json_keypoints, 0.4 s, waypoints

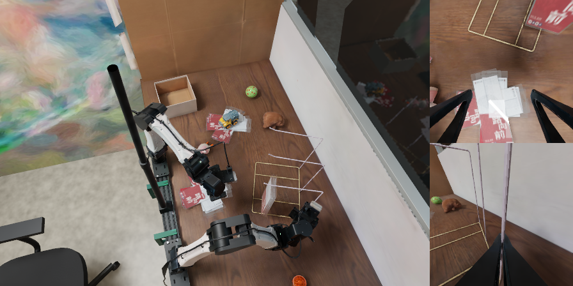R 568 -175 149, 78 61 -16, 62 -79 -1, 3. L 246 -2 124, 51 3 -86, -3 -100 -5, 91. Camera 101 -458 1240, 13 51 -85, 97 -24 0
{"right": {"points": [475.2, -248.2, 167.8, 561.3, -166.0, 148.8, 575.5, -184.1, 148.4]}, "left": {"points": [185.1, -5.5, 227.6, 244.0, -56.8, 121.1, 247.3, 53.5, 127.2]}}

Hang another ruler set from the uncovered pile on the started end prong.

{"right": {"points": [475.2, -248.2, 168.0, 562.2, -167.2, 148.9, 574.5, -182.9, 148.6]}, "left": {"points": [201.0, 30.7, 193.4, 213.0, -22.9, 73.2, 192.8, 86.2, 73.7]}}
